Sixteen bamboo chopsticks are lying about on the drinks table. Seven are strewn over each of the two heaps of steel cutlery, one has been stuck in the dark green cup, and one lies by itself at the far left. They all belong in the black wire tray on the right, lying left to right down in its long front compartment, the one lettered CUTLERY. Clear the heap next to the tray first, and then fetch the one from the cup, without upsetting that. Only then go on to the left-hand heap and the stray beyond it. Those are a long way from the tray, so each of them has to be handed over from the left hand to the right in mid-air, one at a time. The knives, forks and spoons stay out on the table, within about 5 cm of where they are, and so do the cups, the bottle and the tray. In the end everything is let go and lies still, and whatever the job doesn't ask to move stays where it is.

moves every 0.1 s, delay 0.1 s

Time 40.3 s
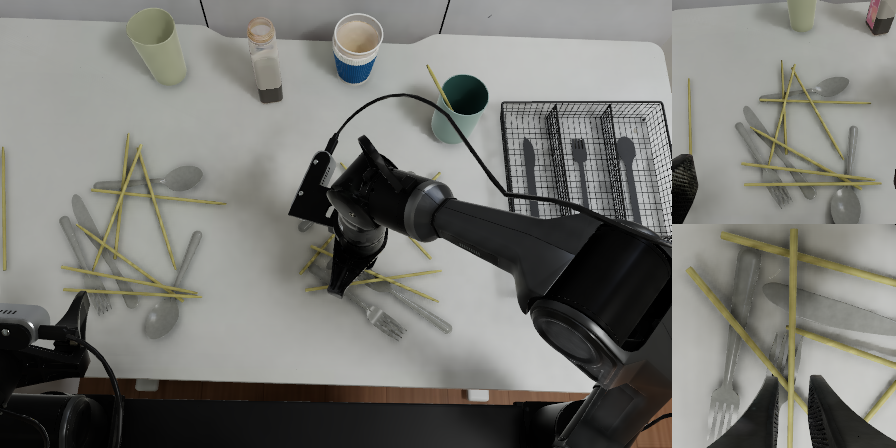C570 R514696309502600501541498591014 L426648286502554584600502497100

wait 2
R501511500500500500506
R502521500500500500506
R503527500
R503522500
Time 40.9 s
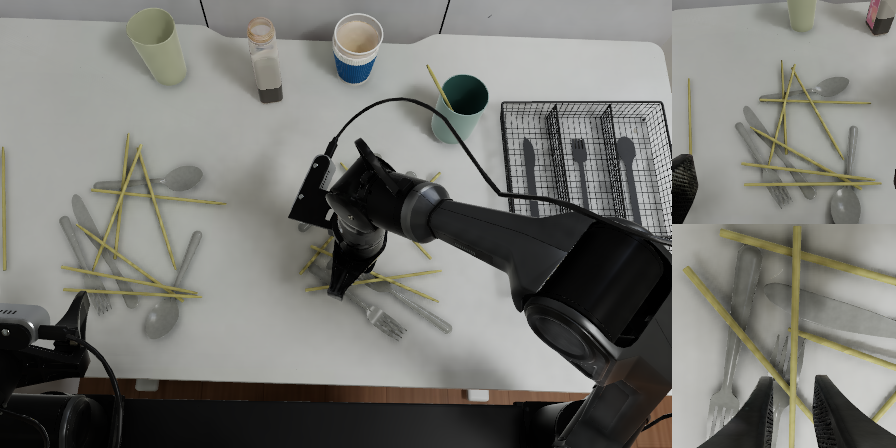C570 R514699308503600500540499591020 L426648286502554584600502497100

R503519501
R502516501
R502516501
R503514501
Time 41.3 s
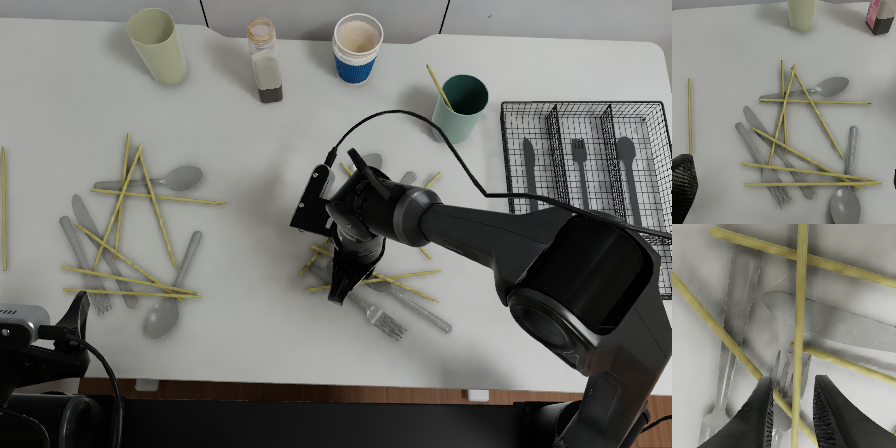C570 R514705308503600500540499592020 L426648286502554584600502497100

R503513501
R503512501
R503512501
R503511500
